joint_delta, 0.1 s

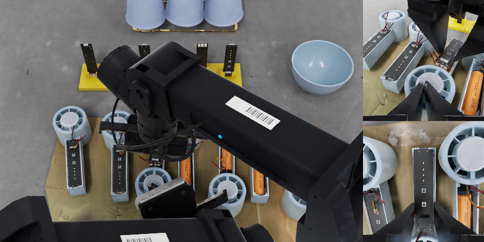R joints 46 134 123 -67 6 49, 367 45 63, 18 7 -98, -6 -99 -8, 19. L joints -65 121 78 -56 -66 -101, 288 45 68, 80 44 -41, 48 -88 0, 0. Camera 2 -1 700, 55 1 -83, 1 -100 0

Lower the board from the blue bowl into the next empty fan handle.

R520510503499558506487 L498503497505538501500
